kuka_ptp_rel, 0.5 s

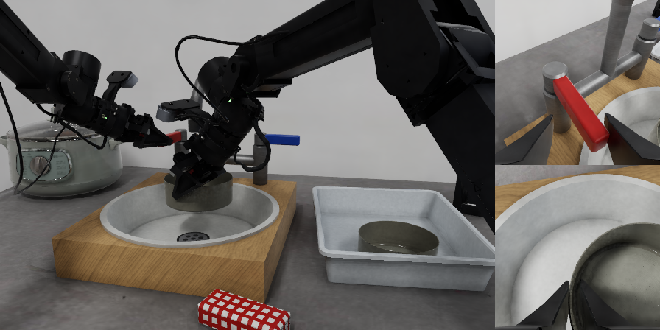R joints 44 131 116 -40 -20 -28, 378 139 100, 12 61 -79, 98 -22 -2, 8. L joints 4 109 77 0 41 23, 521 224 152, 67 -60 -44, -66 -75 2, 40. Camera -215 -75 311, 95 17 -26, 18 -98 0

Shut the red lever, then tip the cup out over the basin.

R: GRIP(0.0)
L: PTP_REL {A1 6.04, A2 10.89, A3 18.39, A4 -16.66, A5 10.59, A6 12.47}
L: GRIP(40.4)
